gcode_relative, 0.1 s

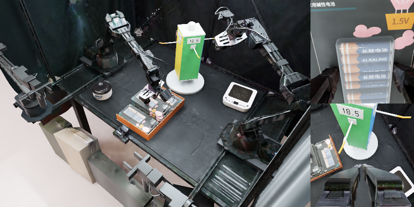R 131 -191 355, 23 55 -80, 92 -39 -1, 0. L -120 2 82, 1 5 -100, -100 -1 -1, 50. Camera -758 -557 963, 53 44 -73, 64 -77 0

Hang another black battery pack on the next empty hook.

T2 G91 G1 X2.9 Y2.2 Z7.7 A-3.0 B-1.6 C1.6 S36.6
